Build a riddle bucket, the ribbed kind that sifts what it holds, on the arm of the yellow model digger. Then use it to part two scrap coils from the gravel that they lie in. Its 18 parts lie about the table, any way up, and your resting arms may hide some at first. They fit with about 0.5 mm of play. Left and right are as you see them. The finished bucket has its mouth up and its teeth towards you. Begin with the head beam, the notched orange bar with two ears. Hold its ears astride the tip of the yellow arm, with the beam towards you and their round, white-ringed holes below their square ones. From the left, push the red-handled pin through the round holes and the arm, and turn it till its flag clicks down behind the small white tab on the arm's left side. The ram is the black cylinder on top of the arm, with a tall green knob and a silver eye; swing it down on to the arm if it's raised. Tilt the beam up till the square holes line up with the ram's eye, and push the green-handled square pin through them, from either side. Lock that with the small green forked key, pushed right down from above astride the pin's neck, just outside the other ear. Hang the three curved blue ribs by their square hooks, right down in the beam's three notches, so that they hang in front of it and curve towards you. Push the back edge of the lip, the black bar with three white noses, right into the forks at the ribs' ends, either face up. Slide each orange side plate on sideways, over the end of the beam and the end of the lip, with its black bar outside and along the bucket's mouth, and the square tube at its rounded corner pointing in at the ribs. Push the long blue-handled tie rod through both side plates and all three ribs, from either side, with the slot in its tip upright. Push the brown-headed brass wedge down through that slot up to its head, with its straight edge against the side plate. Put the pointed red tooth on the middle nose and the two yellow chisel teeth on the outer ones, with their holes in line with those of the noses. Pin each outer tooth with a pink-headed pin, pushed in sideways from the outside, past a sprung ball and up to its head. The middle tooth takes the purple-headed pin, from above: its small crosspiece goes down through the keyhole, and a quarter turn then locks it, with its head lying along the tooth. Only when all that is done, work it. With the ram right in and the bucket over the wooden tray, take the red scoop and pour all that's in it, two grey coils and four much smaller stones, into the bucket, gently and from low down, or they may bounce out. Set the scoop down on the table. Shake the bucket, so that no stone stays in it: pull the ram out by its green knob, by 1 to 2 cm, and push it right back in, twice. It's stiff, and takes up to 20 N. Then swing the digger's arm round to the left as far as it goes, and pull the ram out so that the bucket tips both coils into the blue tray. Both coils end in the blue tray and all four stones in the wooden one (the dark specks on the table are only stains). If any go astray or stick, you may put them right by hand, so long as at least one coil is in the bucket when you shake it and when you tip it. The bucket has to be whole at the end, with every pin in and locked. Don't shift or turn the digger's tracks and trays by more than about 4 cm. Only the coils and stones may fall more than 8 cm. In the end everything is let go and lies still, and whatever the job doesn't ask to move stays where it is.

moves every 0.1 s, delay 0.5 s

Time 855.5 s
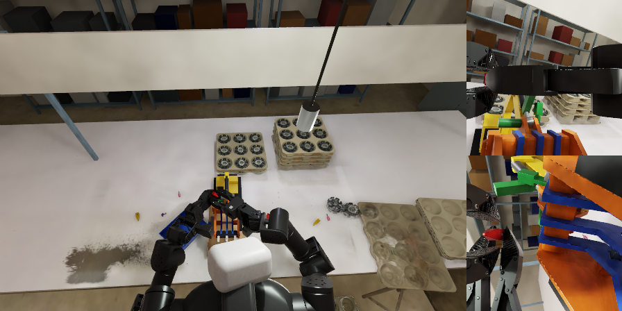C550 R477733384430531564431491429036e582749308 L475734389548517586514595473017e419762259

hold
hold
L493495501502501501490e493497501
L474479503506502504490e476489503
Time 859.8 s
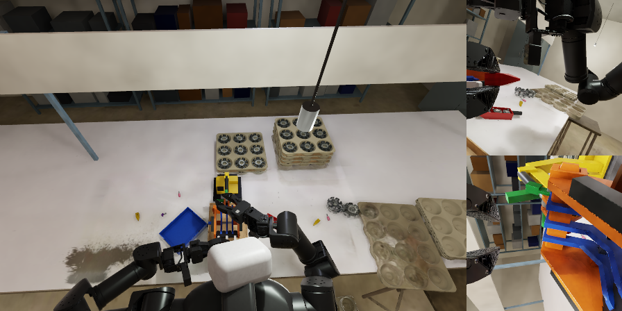C550 R483730379430531565430491429036e586750305 L496754334596509527502592462017e376720263

L500501503
L500502504
L500501503500501501490
L500501504
L500501504
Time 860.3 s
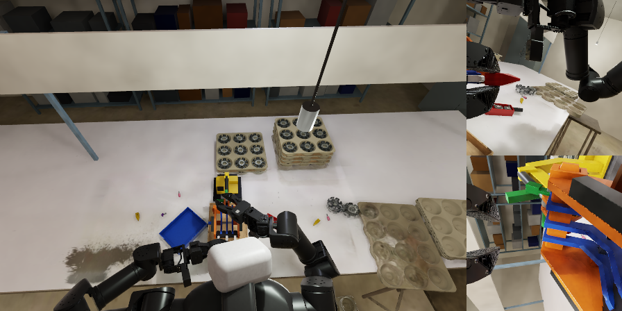C550 R483730379430531565430491429037e586750305 L495755334596510527501592461017e376720263

L500502504
L500502503
L500501503
L501501502
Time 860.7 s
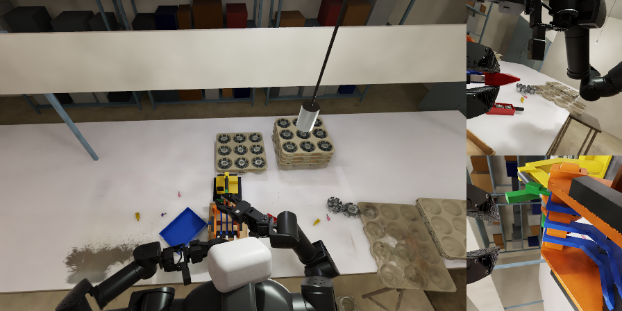C550 R483730379430531565430491429037e586750305 L495756335596511526500592461017e377721264

L501501503
L500501503
L500501504
L500501503
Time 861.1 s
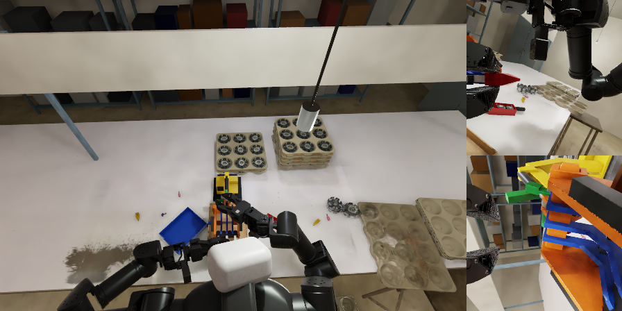C550 R483730379430531565430491429037e586750305 L495756336596511526500592461017e377722264

hold
hold
hold
hold
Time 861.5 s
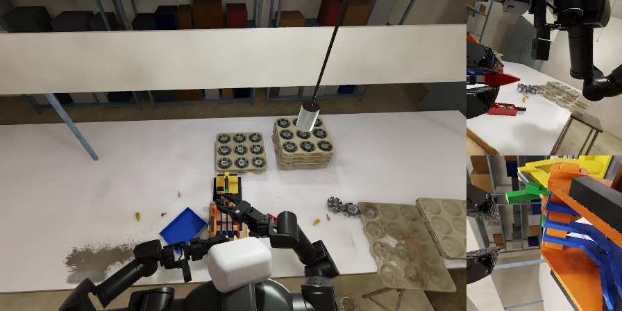C550 R483730379430531565430491429037e586750305 L495757338596511526500592461017e378724265

L500501502
L500501503
L500502504
L500502504
L499502504
L499501504501499500490
